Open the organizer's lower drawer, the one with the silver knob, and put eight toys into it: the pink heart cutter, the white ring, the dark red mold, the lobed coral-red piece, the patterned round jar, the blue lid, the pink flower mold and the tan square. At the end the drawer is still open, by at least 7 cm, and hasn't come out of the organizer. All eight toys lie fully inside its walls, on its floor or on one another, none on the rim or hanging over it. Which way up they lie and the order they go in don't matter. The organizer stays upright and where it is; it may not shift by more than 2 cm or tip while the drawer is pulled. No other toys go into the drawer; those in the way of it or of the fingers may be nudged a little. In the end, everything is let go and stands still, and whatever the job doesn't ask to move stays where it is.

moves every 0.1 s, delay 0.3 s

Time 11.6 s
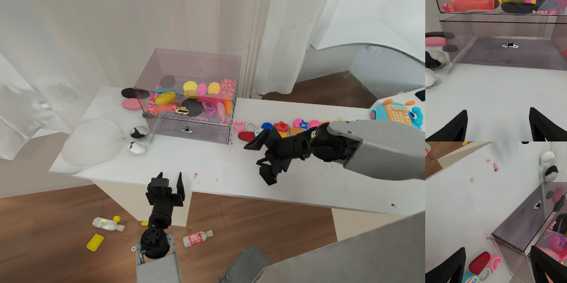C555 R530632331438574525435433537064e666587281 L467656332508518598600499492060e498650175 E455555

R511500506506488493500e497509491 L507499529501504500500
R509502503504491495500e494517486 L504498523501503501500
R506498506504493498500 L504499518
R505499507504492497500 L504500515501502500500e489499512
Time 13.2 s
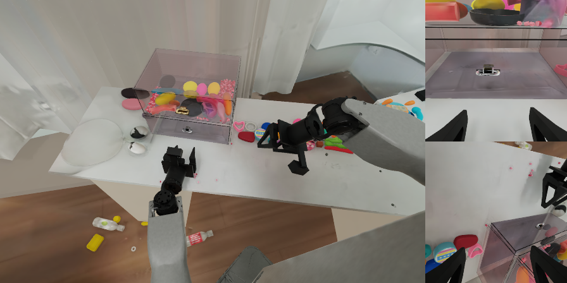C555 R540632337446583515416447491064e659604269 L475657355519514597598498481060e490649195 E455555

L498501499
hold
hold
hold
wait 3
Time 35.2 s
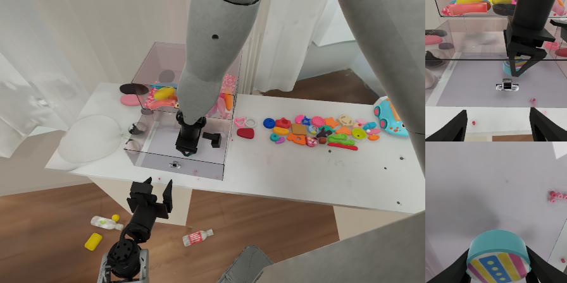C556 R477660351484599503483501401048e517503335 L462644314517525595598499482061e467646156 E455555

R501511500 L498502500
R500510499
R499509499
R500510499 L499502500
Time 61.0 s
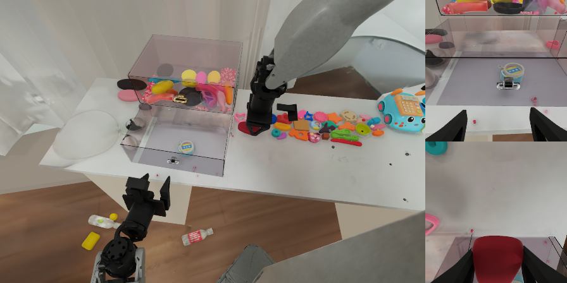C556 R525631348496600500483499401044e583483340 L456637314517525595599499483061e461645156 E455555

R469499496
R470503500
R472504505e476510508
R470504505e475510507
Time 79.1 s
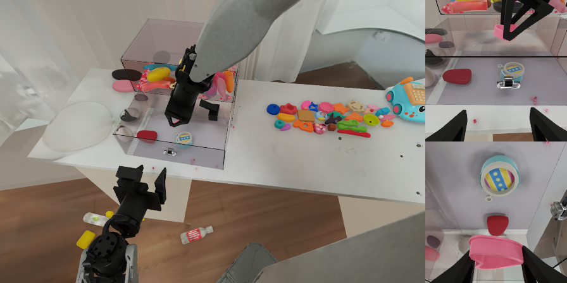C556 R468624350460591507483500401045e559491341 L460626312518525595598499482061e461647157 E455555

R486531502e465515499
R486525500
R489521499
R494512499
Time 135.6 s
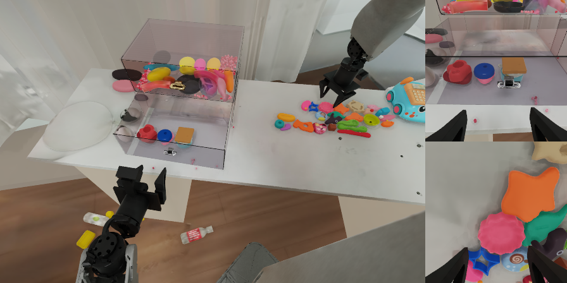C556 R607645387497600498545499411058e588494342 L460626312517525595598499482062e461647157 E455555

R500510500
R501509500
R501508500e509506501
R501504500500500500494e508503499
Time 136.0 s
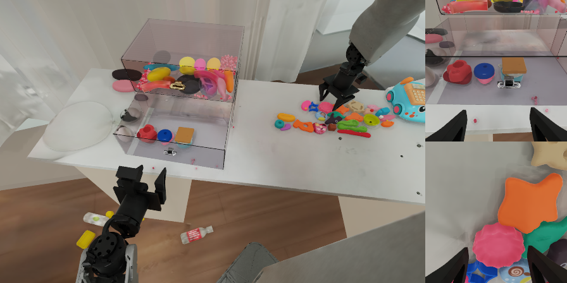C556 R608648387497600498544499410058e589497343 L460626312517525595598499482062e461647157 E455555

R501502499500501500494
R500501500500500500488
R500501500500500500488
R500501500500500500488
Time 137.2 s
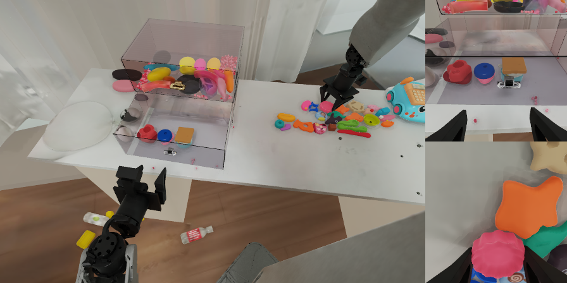C556 R611644386498600497543498410048e590493341 L460626312517525595598499482062e461647157 E455555

R466459483501518500500
R476470490501513500500
R485481494500507500500
R495493497
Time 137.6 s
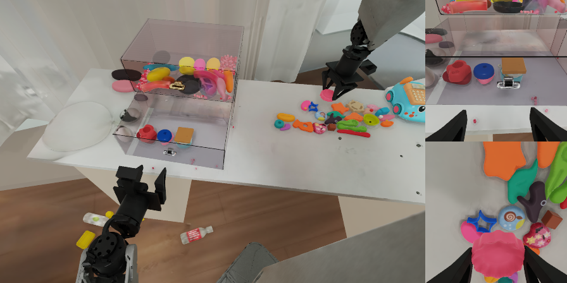C556 R597627382497600499519500402048e584479332 L460626312517525595598499482062e461647157 E455555

R500499498
hold
hold
hold
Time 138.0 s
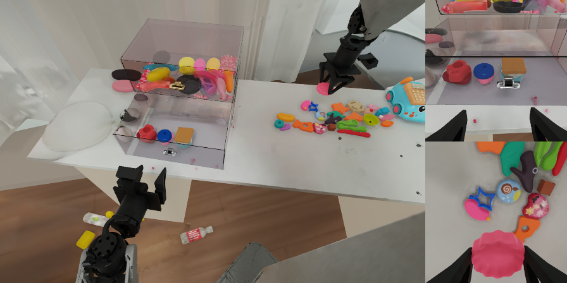C556 R593622381497600500513501401048e581473327 L460626312517525595598499482062e461647157 E455555

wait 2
R487500493500501500500
R474499486500503500500
R468498483500503501500
R467495486501502500500
R469496484501503500500
R472497485501503500500
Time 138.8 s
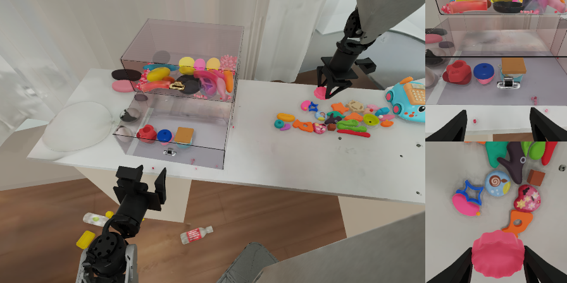C556 R585622375496600498509498400048e579471326 L460626312517525595598499482062e461647157 E455555

R471498484501503500500
R470497485501503500500
R471497485500503500500
R471497485500503500500
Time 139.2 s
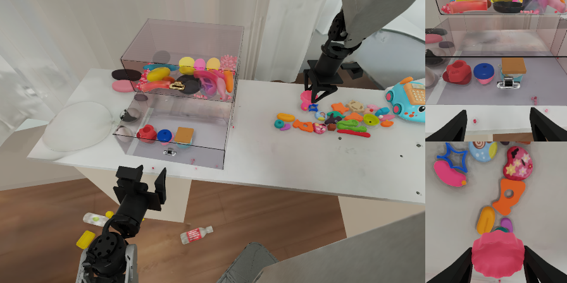C556 R574621369496600500504500400048e574468322 L460626312517525595598499482062e461647157 E455555

R470498484501503499500
R471498484501503500500
R471497484501503500500e494495493
R471497485501503500500
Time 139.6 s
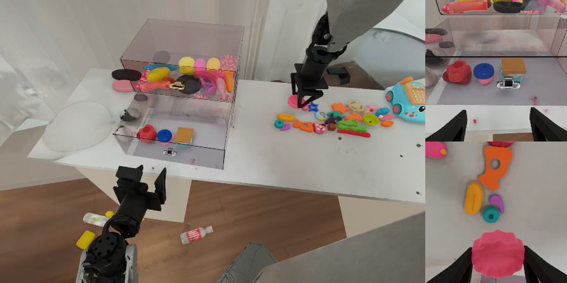C556 R562619363496600500499500400048e570465319 L460626312517525595598499482062e461647157 E455555

R473497485500503500500
R471498484500503500500
R470498485501503499500
R472498484501502500500
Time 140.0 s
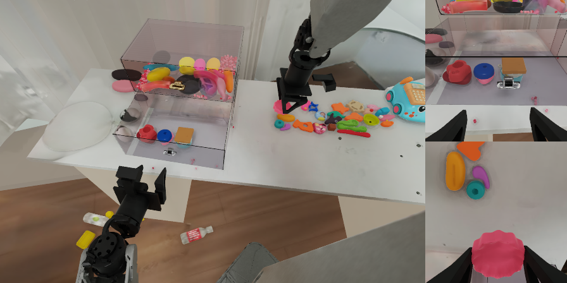C556 R549618356496600500494499400048e567463317 L460626312517525595598499482062e461647157 E455555

R473498484500503500500
R472498484500504499500
R473498486501503499500
R470499487501502500500e492501498
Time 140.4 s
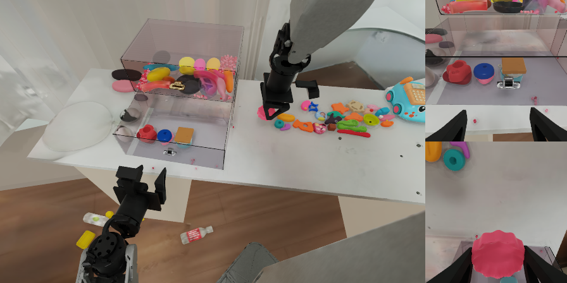C556 R537617349495600500489499401048e561462314 L460626312517525595598499482062e461647157 E455555

R470500488500503500500e493503500
R471500489500504500500
R469501494
R467502499
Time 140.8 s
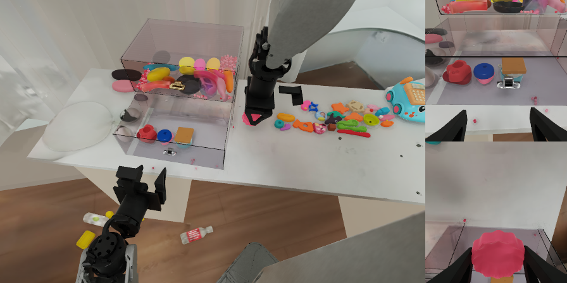C556 R524616343496600501485500401048e556461312 L460626312517525595598499482062e461647157 E455555

R468503503
R469503505e484510506
R467504506e484511508
R468504508
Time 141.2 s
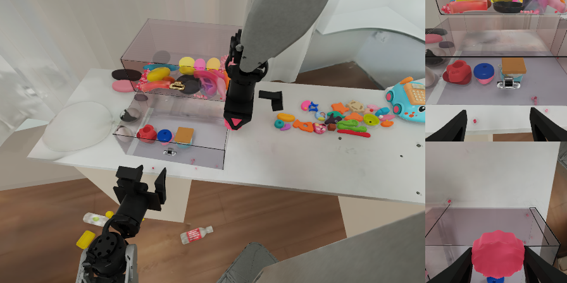C556 R511615341495600500483499401048e551463313 L460626312517525595598499482062e461647157 E455555

R468509507
R468513506
R469514505
R471517506
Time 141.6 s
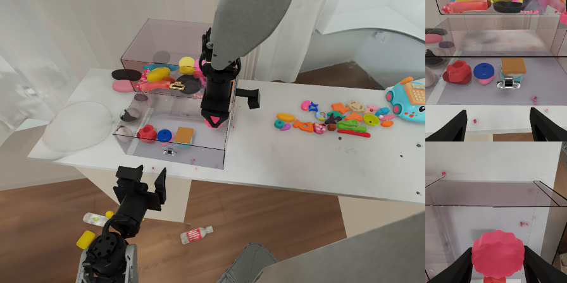C556 R498616344496600500482500402048e544466315 L460626312517525595598499482062e461647157 E455555

R470519506e479522513
R471519505e480522513
R478523503
R485525504
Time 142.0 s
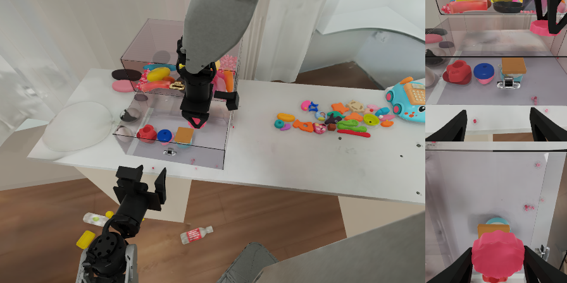C556 R485621346496600501483500401048e536472318 L460626312517525595598499482062e461647157 E455555

R489525503
R490521501
R491517500
R494510500
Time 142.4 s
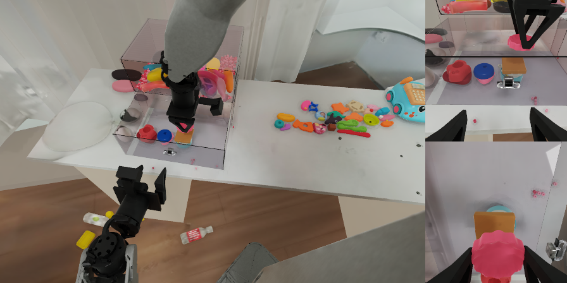C556 R479629348497600500482500402048e529479322 L460626312517525595598499482062e461647157 E455555

R498509500
R499510500
R498511501
R499512499
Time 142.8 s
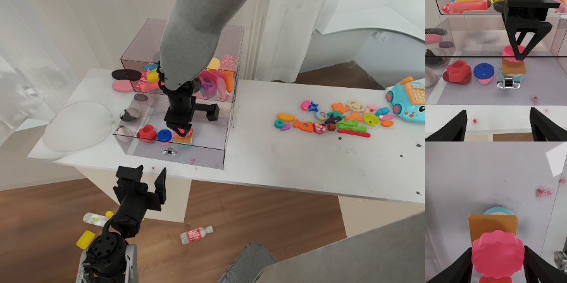C556 R477633347497600500483500402048e526483324 L460626312517525595598499482062e461647157 E455555

R499510500
R498509500
R498509500
R499506500500500500515
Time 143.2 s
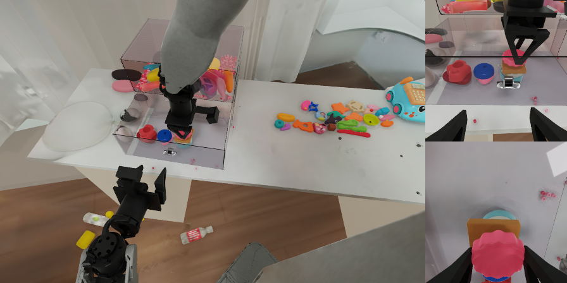C556 R477636348497600500483500402048e525485325 L460626312517525595598499482062e461647157 E455555

R499504500500500500515
R498502500500500500511e495501497
R498502500e495501497
R498502499
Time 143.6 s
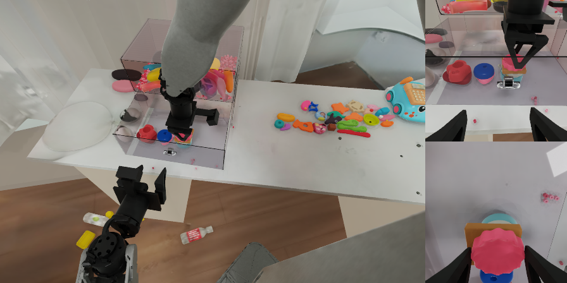C556 R476637348497600500483500402061e524486325 L460626312517525595598499482062e461647157 E455555

R499502500
R499503500
R499502500
R499502500
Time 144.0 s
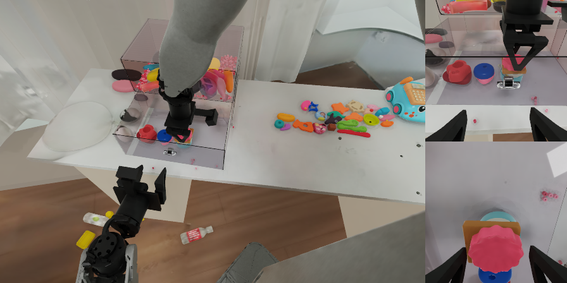C556 R476637347497600500483500401062e524485324 L460626312517525595598499482062e461647157 E455555

R499502500
R499502500
R499502500
R500502500
R500503501
R500502500
R500502500
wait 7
R500485500
R500469500
R514455500502500507500
R529449499504500513500
R540454495503500514500e574460493
R529466496502500510500e558473496
R524466494501500512500e558476493
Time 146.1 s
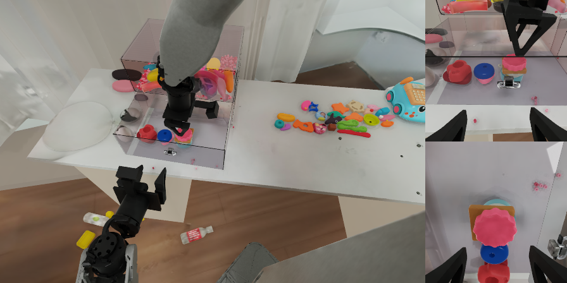C556 R478625347489599502484500401062e532477321 L459626312517525595598499482062e461647157 E455555

R517475496501500509500
R508487498501500504500
R501497498
R499501498
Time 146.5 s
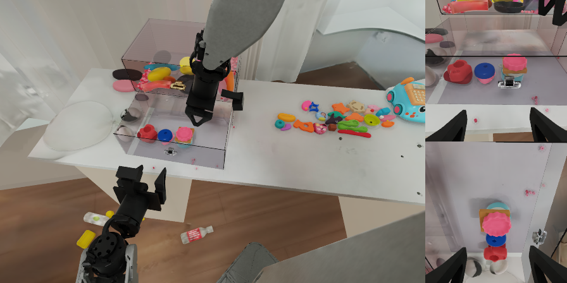C556 R491613346476597504482500402062e551467319 L460626312517525595598499482062e461647157 E455555

hold
hold
hold
hold
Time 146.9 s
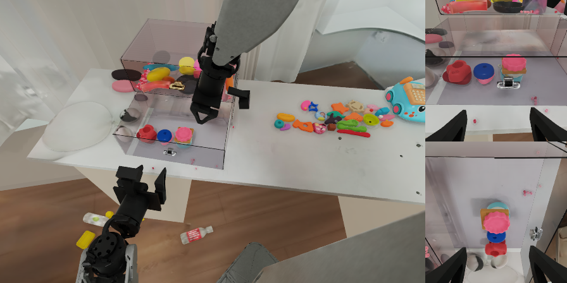C556 R491612345476597504482500402062e555466318 L460626312517525595598499482062e461647157 E455555

hold
hold
hold
hold
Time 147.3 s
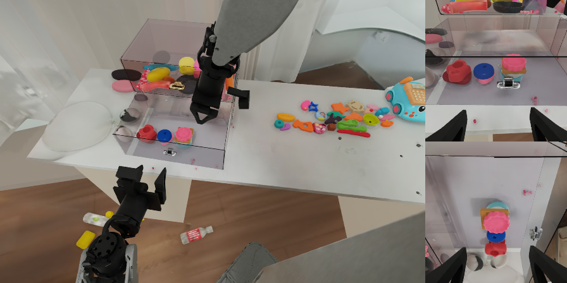C556 R491612345476597504483500402062e555465318 L460626312517525595598499482062e461647157 E455555

hold
hold
hold
hold
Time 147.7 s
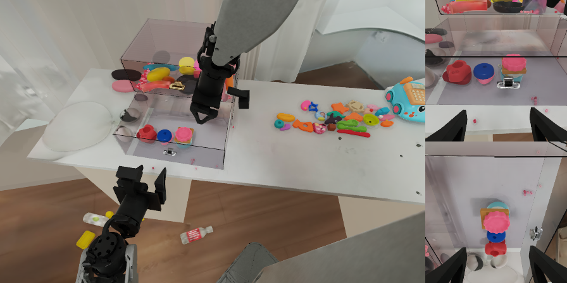C556 R491612345476597504483500402062e555465318 L460626312517525595598499482062e461647157 E455555

hold
hold
hold
hold
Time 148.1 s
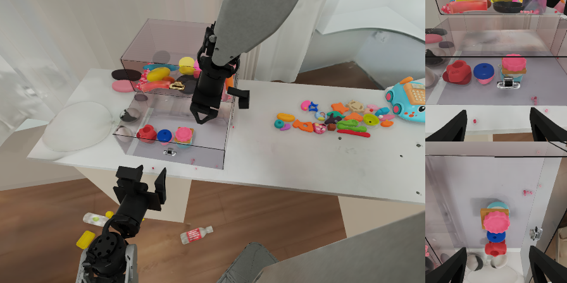C556 R491612345476597504483500402062e555465318 L460626312517525595598499482062e461647157 E455555

done
